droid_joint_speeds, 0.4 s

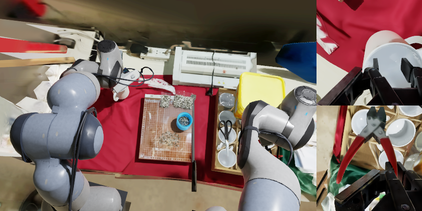R joints -44 -22 31 -140 4 120 50, 416 -361 265, -4 -12 -99, 92 38 -9, 13. L joints 17 15 -8 -127 5 142 -51, 545 332 100, 0 1 -100, -83 56 1, 41. Camera 70 6 1212, 35 9 -93, 25 -97 0

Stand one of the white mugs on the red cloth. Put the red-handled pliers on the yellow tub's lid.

[-0.06, 0.31, -0.12, 0.32, 0.22, -0.31, -0.08, 1.00, -0.01, 0.00, 0.01, 0.00, 0.01, 0.00, 0.00, 0.27]
